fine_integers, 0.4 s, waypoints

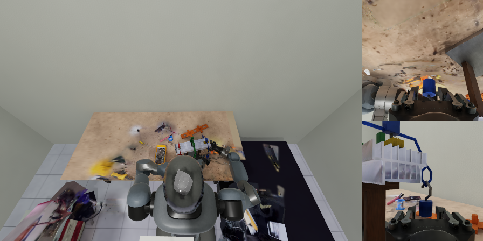R 568 -160 83, 54 84 4, 84 -54 -1, 39. L 415 -190 87, 63 -41 -66, 54 84 -1, 39. Camera -122 -9 1254, 62 3 -78, 1 -100 -3
56845,-15989,8270,-15810,-8598,-16339,3870,41527,-18996,8678,6459,22176,-3047,3904

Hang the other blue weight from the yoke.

55640,-17933,8157,-15844,-8614,-16310,3962,40398,-18138,9820,6475,22198,-3018,4054
